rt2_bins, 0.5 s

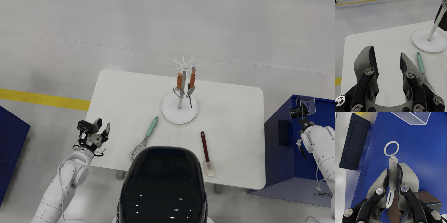R 506 -616 238, 49 -33 -81, 24 -84 49, 12. L 463 296 260, 93 -34 -16, -34 -94 0, 35. Camera 78 -8 1292, 41 3 -91, 7 -100 0

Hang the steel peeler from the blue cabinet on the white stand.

0 134 173 137 138 103 131 255 128 128 128 128 128 128 174
